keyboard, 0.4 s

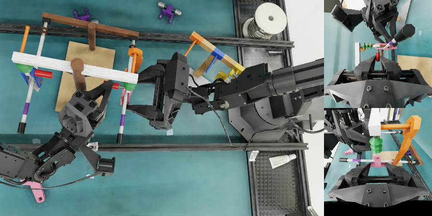R 70 629 176, -88 47 9, 11 1 99, 53. L 17 586 172, 60 10 79, -1 99 -11, 12. Camera 758, 22 95 22, 98 -22 0

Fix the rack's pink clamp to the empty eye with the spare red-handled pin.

R> x12 L> d8 s1 x12
